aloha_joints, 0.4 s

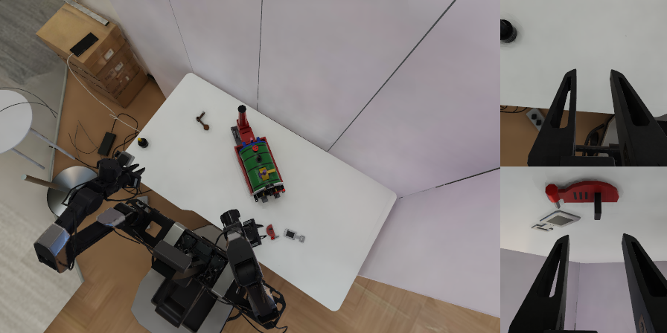R joints 54 124 -53 27 -37 -84, 240 -172 64, 43 -44 -79, 65 76 -6, 38. L joints 5 55 -44 36 -1 0, 181 342 268, 67 5 -74, 7 -100 -1, 26. Camera 165 -159 1323, 22 14 -97, 53 -85 0
[0.086, 0.967, -0.760, 0.621, -0.012, 0.005, 0.27, 0.942, 2.164, -0.922, 0.472, -0.648, -1.461, 0.39]

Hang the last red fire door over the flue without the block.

[0.086, 0.965, -0.759, 0.620, -0.012, 0.005, 0.28, 0.895, 2.197, -0.891, 0.374, -0.648, -1.523, 0.28]
